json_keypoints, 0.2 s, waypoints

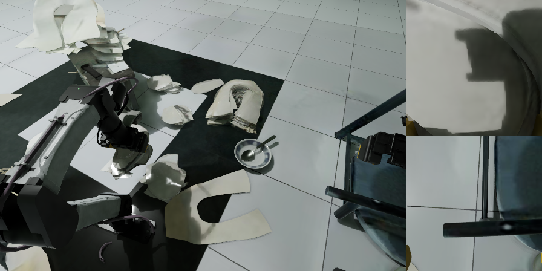R 259 -330 298, 46 -5 -89, -10 -99 0, 93. L 180 345 174, 19 0 -98, 13 -99 2, 71. Camera -116 -7 701, 61 21 -77, 32 -95 -1
{"right": {"points": [204.6, -324.3, 405.0, 265.1, -273.8, 298.3, 253.7, -386.4, 298.6]}, "left": {"points": [157.2, 344.3, 291.7, 186.0, 299.6, 174.9, 174.5, 389.6, 172.9]}}

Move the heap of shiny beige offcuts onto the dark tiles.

{"right": {"points": [204.8, -324.4, 404.6, 265.4, -273.8, 298.0, 254.0, -386.3, 298.1]}, "left": {"points": [141.0, 249.9, 278.5, 169.5, 210.5, 160.8, 152.2, 294.0, 159.6]}}
